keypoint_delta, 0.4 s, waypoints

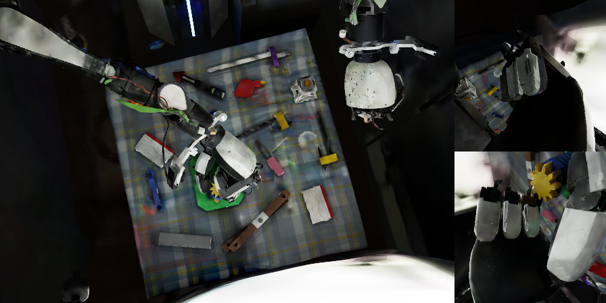R -18 1040 123, -8 97 -23, -94 0 35, 35, tips 39 104 72, 40 44 79, 22 77 8, 37 76 -6, 51 75 -20. L 306 971 318, 0 100 8, 4 8 -100, 61, tips 44 -113 70, 41 -26 73, 27 -70 9, 41 -69 -5, 55 -66 -17. Camera 1104, 0 98 20, 100 0 0

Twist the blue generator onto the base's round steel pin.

R499504499488500507516500497t500501500i500500500 L501501502498499502498501493t500499500i500501500
